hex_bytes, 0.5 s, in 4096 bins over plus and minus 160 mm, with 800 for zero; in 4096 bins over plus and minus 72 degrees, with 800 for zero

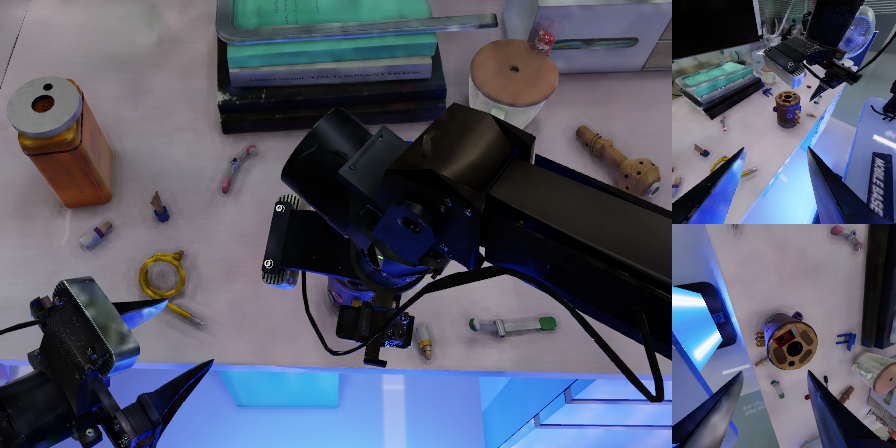R 36 549 246, -6 97 24, 16 -23 96, 68. L -135 522 178, 73 34 60, 63 0 -77, 61. Camera 682, -1 88 48, 100 1 0

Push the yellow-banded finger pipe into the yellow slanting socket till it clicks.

7BC78F7C780083730862F800800800800800800512
